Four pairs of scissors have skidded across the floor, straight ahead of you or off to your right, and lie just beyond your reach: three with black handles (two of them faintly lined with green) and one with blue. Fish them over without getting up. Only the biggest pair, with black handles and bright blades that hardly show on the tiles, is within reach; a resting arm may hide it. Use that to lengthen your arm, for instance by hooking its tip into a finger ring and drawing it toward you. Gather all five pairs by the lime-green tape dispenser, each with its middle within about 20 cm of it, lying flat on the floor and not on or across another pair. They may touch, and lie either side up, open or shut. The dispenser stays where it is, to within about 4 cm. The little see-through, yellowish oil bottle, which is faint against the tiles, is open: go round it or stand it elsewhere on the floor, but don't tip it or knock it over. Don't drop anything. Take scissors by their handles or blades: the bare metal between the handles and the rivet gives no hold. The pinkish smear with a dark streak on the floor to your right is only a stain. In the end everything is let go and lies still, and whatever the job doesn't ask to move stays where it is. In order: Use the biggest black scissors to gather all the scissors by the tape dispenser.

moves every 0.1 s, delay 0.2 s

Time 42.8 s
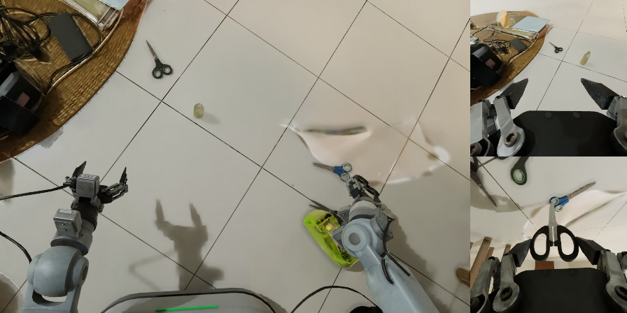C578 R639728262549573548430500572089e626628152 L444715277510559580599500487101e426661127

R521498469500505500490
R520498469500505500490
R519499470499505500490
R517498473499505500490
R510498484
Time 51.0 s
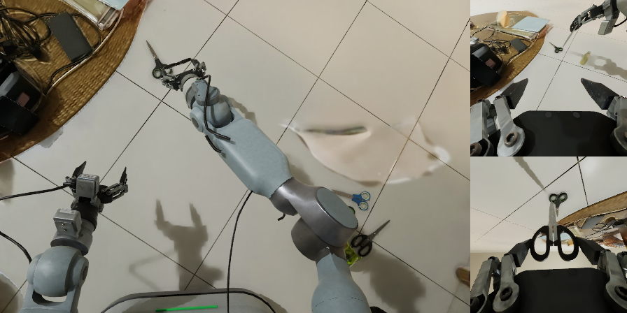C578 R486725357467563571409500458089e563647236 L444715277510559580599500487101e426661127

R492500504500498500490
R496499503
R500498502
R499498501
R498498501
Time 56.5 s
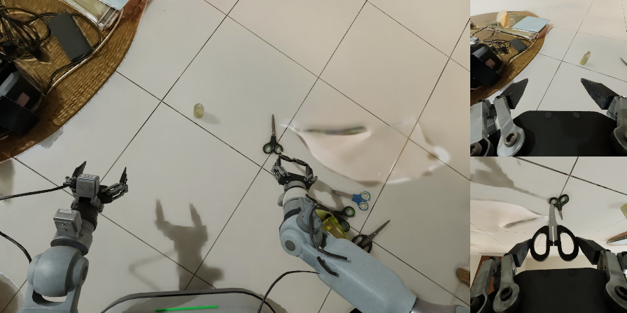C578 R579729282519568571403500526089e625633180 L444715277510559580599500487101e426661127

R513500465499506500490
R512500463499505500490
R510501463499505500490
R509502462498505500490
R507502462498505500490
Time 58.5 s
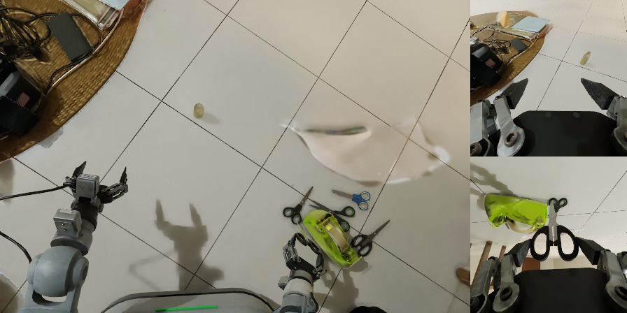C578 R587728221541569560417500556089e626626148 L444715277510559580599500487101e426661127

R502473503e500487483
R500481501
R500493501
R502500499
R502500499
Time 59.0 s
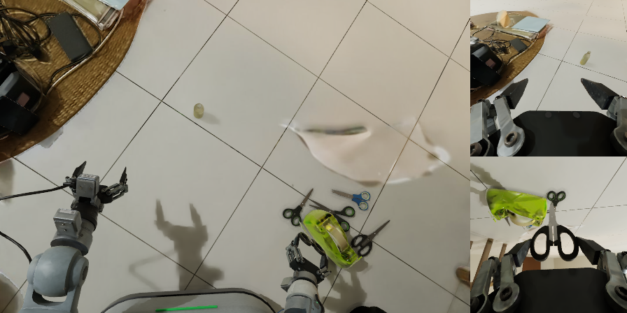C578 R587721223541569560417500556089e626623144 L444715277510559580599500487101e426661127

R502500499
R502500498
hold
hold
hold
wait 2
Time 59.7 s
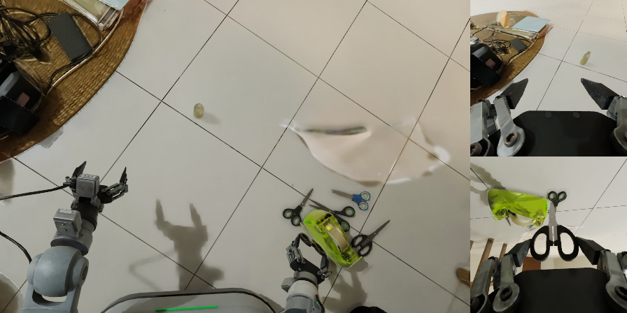C578 R587721223541569560417500556089e627620144 L444715277510559580599500487101e426661127

R506496501500505507490
R512492501501510514490
R515487506503510515490e515461504
R514490503503510515490e512460502
R515492501503511515490
R515493502503510515490
R514495500503510515490e497466477
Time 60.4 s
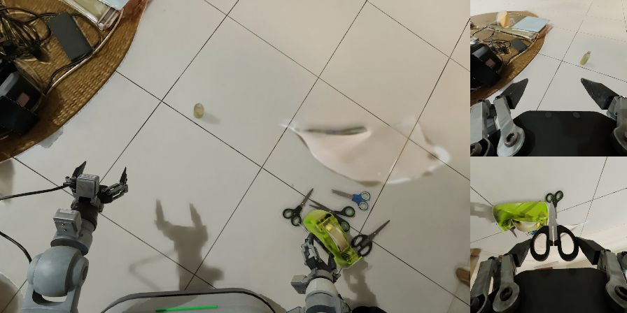C578 R594718222532578554433478571089e632605144 L444715277510559580599500487101e426661127

R516496499503510515490e488474462
R517498497502511515490
R519499497502512514490
R516501497503512515490e472498453
R515503496503511515490e473502458
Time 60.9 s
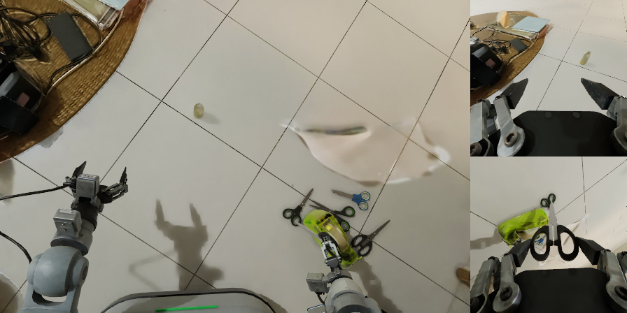C578 R600717221517584552457459581089e628593132 L444715277510559580599500487101e426661127

R515505495502512515490
R514505496502512514490
R512507495502511514490
R510509494502511515490
R509510494502512515490
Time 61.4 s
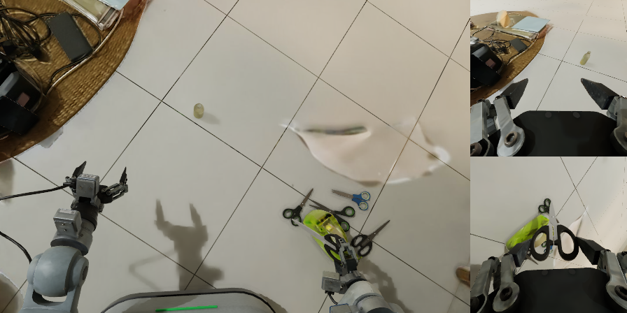C578 R604720218503585552488449585089e618593117 L444715277510559580599500487101e426661127

R508511494503512515490
R506513494503511515490
R504515493502512515490
R501516492501512516490
R499516492502511516490
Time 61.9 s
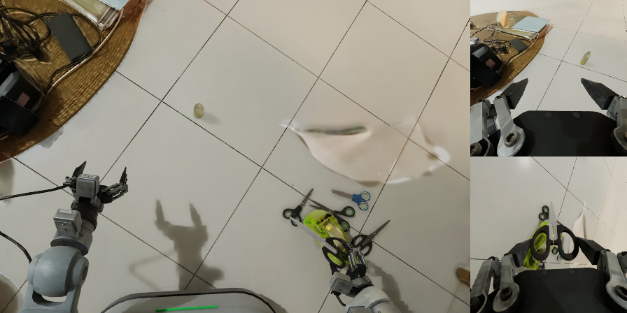C578 R606726215489582556520447582089e613598112 L444715277510559580599500487101e426661127

R499517492502511515490
R497519490501512515490
R494519491502512516490
R492520491502511516490
R491522491501511516490
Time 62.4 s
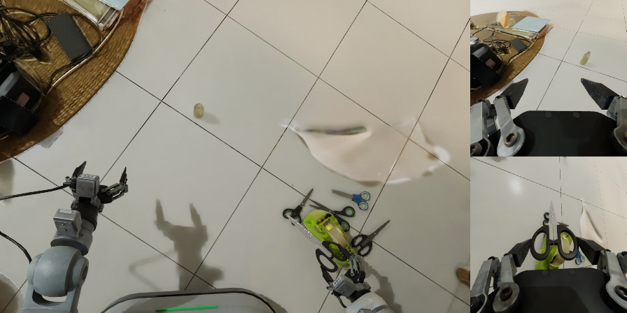C578 R604734212478575562551455574089e610606111 L444715277510559580599500487101e426661127

R490522492501512516490
R488522492501512516490
R486523492501511516490
R485523493502511516490
R485524493502511516490
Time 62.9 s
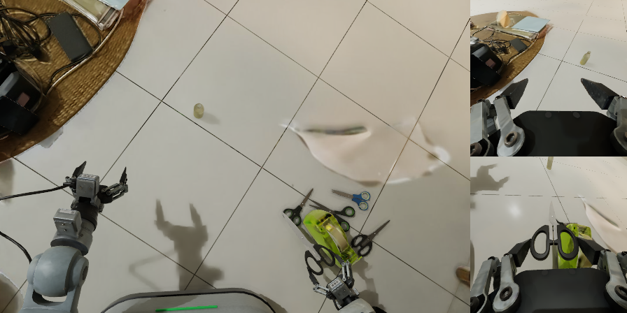C578 R598743208470566569575472560089e605618111 L444715277510559580599500487101e426661127

R484525492501511516490
R484525492501511516490
R486527493501510514490
R489529493501509512490
R499528495500505507490e479532511
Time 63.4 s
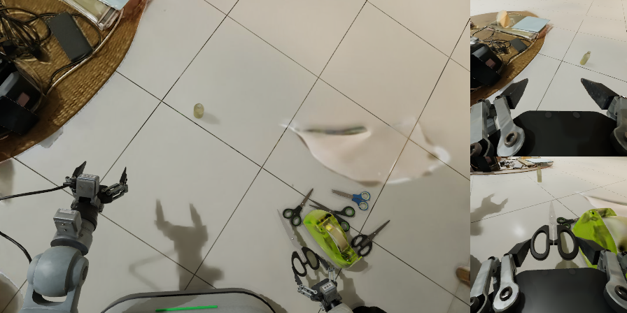C578 R590755205466555577590494543089e597632113 L444715277510559580599500487101e426661127

R507526495e483527512
R512515500
R506512504
R498512505
R496511505e488514506
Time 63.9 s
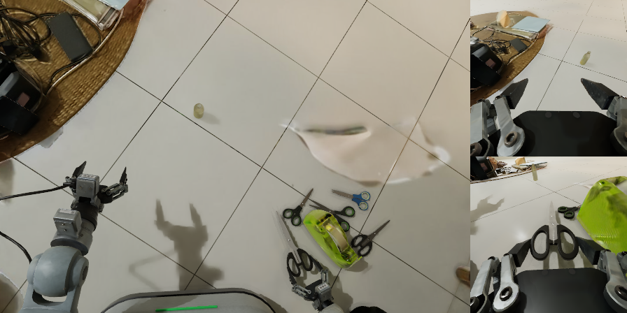C578 R592765204467553578592499540089e590644118 L444715277510559580599500487101e426661127

R496509502e486513505
R502508502
R503507503
R500507502
R498508501
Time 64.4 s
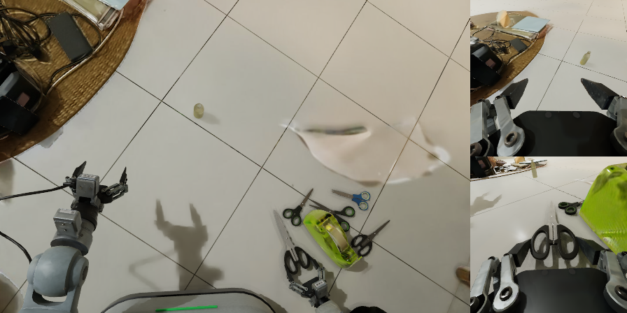C578 R591770204467553578592500540089e586649121 L444715277510559580599500487101e426661127

R498508501e489511506
R498506500e488509504
R501502501
R502501501
hold
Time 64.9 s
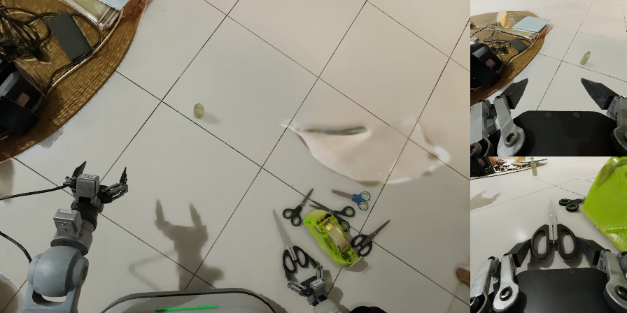C578 R591772204466553578592500540089e584651123 L444715277510559580599500487101e426661127

hold
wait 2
R499500501500500500514
R499500501500500500513
R500500501500500500512
hold
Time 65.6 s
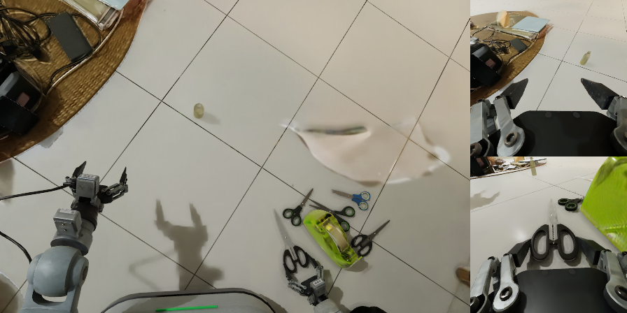C578 R591772204466553578592500540099e584651123 L444715277510559580599500487101e426661127

hold
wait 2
R500492499
R501485498
R503470493
R505460490
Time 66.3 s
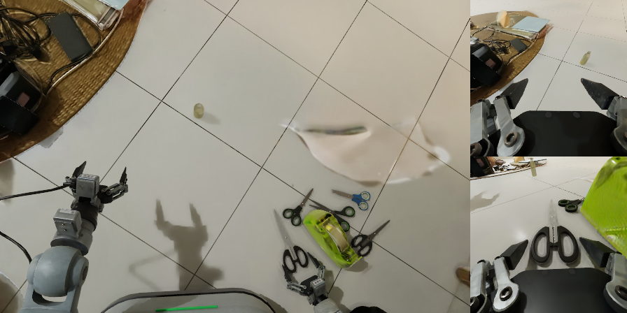C578 R590770204466553578592500540101e584648119 L444715277510559580599500487101e426661127

R509455480e496466467
R511454473e494465469
R515458465
R516461461
R510477475
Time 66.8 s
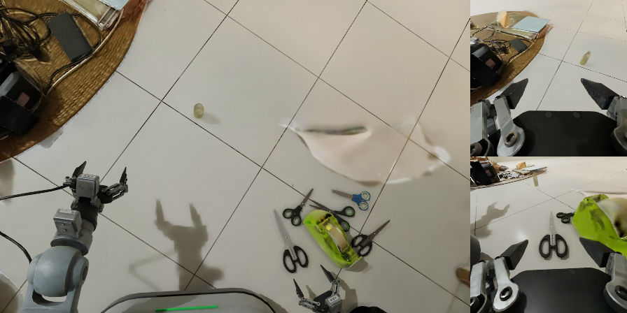C578 R596747192467552579592500539101e584634106 L444715277510559580599500487101e426661127

R503492491e495495495
R498498501e494503499
hold
hold
hold
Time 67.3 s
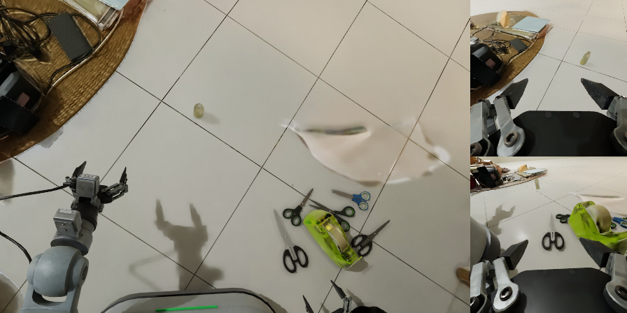C578 R598743187467553578592500539101e583628102 L444715277510559580599500487101e426661127

hold
hold
hold
hold
hold
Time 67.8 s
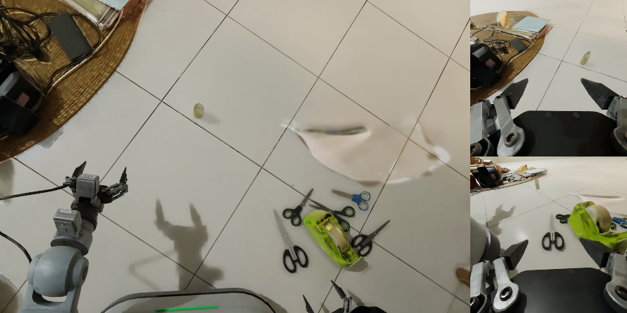C578 R598743187466553578592500540101e583628102 L444715277510559580599500487101e426661127

hold
hold
hold
hold
hold
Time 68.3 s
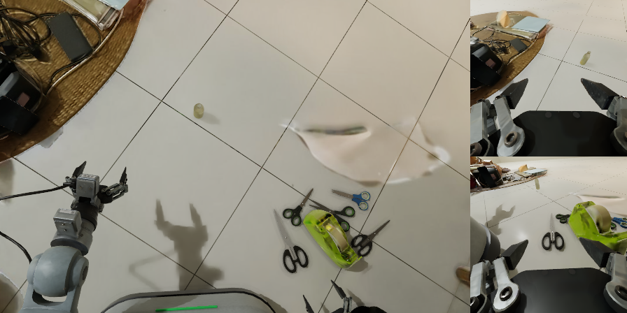C578 R598743187466553578592500540101e583628102 L444715277510559580599500487101e426661127

hold
hold
hold
hold
hold
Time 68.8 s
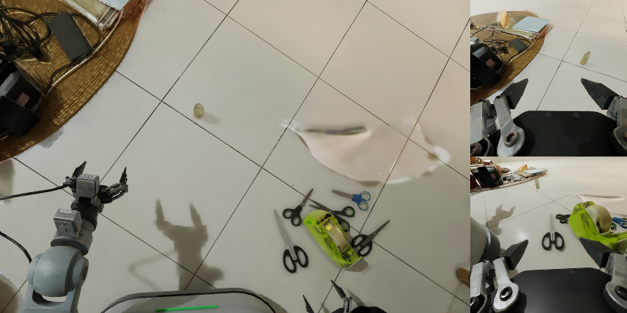C578 R598743187466553578592500540101e583628102 L444715277510559580599500487101e426661127

done
